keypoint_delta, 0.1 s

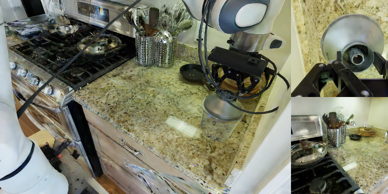R 271 378 454, 0 100 -2, -76 1 65, 56. Camera 560, 0 65 76, 100 0 0

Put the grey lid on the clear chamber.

R509516501470501531529499478
